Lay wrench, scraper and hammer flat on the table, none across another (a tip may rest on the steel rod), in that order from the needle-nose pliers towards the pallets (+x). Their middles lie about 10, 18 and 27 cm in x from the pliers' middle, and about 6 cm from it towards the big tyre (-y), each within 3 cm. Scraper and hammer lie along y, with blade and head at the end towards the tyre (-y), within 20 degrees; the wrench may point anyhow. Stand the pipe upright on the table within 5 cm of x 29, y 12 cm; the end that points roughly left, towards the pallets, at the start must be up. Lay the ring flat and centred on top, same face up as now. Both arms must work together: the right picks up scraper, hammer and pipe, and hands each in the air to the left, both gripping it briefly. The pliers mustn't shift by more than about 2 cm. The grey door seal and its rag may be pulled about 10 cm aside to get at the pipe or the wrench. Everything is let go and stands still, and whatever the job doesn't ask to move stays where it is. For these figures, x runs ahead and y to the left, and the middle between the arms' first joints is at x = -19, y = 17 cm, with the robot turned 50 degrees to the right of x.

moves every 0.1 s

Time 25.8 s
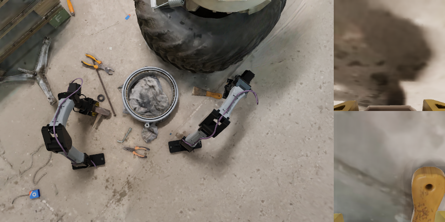C585 R586821301494599513479511403059 L390834275539591485533501595041

R474503470486499512500 L508480494499501493490
R478500474488500510500 L507484490497500495490
R481499478490500509500 L504487490497500497490
R484499482492500507500 L502489493
R488499486493501506500 L501492498
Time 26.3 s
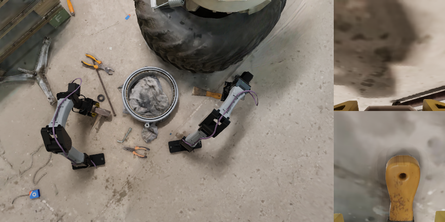C585 R582821296488599505479503402059 L392830273543588483534502594041

R490499489495501504500 L501496500
R493499492497501503500
R497499496 L499502501
R498500498 L499502501
L499502501
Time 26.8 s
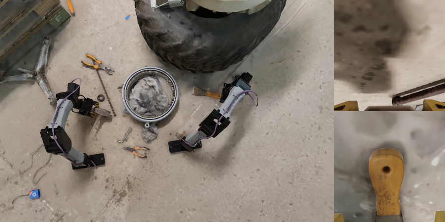C585 R580821293484599501479498402059 L392829273544588483534501594041

L499502501
L499502501
R501498502 L499502501
R501498502 L499502501
R501498502 L499502501
R501498502 L499502501
R501498502 L499502501
R501498502
R504507508503500497500 L498507504502500501490
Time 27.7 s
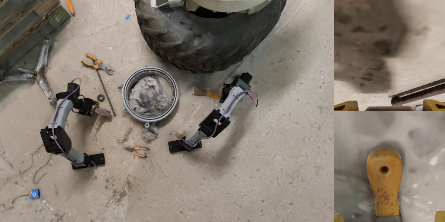C585 R580822293484599501478498402059 L392829273544588484533501594041

R508516514506500495500 L497513507504500501490
R503532514505500496500 L496521504503500501490
R498542511503500498500 L494529499
R493544507501500500500 L495532493497500500490
R490543505499499501500 L497531491495501500490
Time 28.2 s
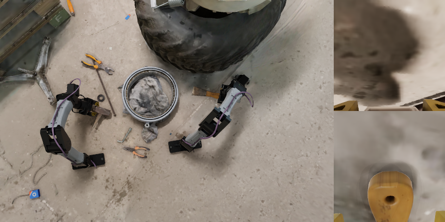C585 R580833294487599504477500403059 L390833275544589488532497595041

R491534504 L499527492495501500490
R493525502498499502500 L500522492496502500490
R496516503 L500522492496502501490
R497511503 L501521492496502501490
R497509502 L500521492496502501490
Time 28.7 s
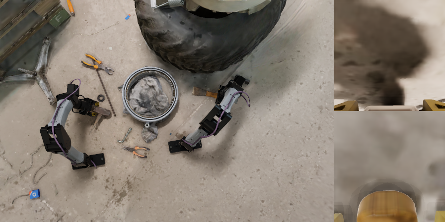C585 R578839294486599503477499403059 L390834275545589488531497595040

R496508502 L500521492496502501490
R496508502 L500521492496502501490
R496508502 L500521492496502502490
R497507501 L500519493497503503490
R498504501 L500516493497503504490
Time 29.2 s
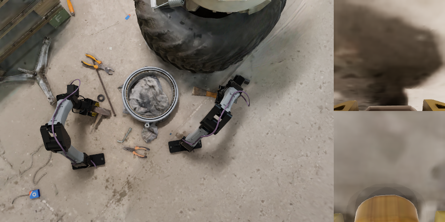C585 R578840294485599502478498403059 L390837275547587488530497595041

R499502501 L500512493497503504490
R499502501 L500510493497503504490
R499502501 L500509493497503504490
R499502501 L499508493497503504490
R499502501 L499507493497503504490
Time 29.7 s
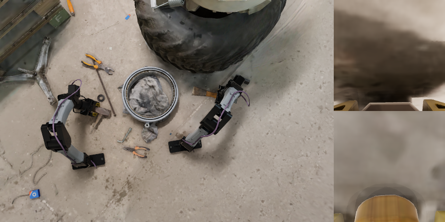C585 R578840294485599502478498403059 L390838275547587487531498595041

R499502501 L498505493498502503490
R499502501 L498505493498502503490
R499502501500499500460 L497506493498502504490
R499502501500499500460 L496506494497502504490
R499502499499499500460 L495506493497502504490
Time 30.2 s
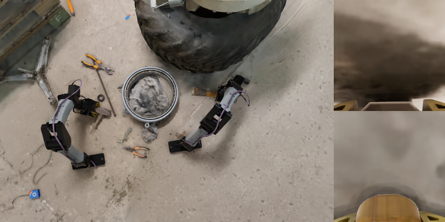C585 R578840295485599502478499403035 L390838275547588487531497595041

R499502499499500500466 L494507493497502505490
R498501498499499500466 L494507493497502505516
R497500497498499501466 L493507493497501505516
R494494496498500503490 L493507492496502505515
R492487495498500504490 L490505494497501505500
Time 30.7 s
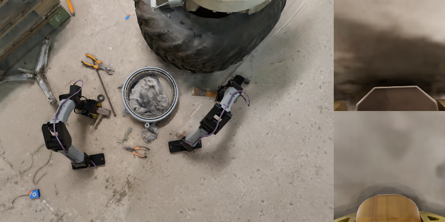C585 R577840294484599502478498403035 L392839273547587485532499595055

R486473502504502507490 L486499494496500505500
R483460511510504509490 L484494493495500506500
R476446523522506510490 L484483498498499506500
R471432532532509510490 L484473503501499507500
R461426532538510508490 L491461511510498509500
